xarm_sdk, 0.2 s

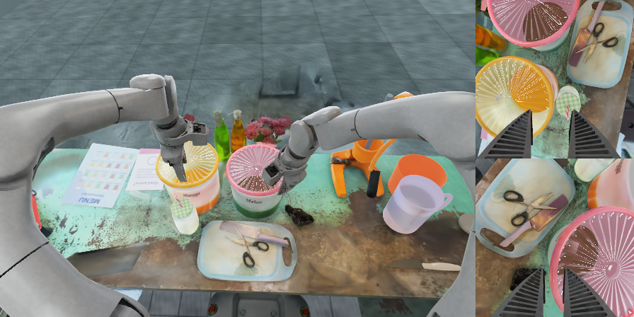R 551 -42 224, 19 15 -97, 79 56 24, 30. L 547 261 320, 15 2 -99, -98 -12 -15, 59. Camera -30 49 1036, 66 4 -75, 3 -100 -3
right.set_servo_cartesian([551.3, -42.5, 224.3, 165.9, -0.7, 125.7])
right.set_gripper_position(210)
left.set_servo_cartesian([546.9, 260.7, 320.5, -171.4, 0.0, -83.1])
left.set_gripper_position(418)

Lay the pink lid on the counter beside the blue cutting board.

right.set_servo_cartesian([553.3, -45.4, 221.3, 165.9, -0.2, 125.7])
right.set_gripper_position(208)
left.set_servo_cartesian([546.9, 260.7, 320.5, -171.4, -0.1, -83.1])
left.set_gripper_position(426)
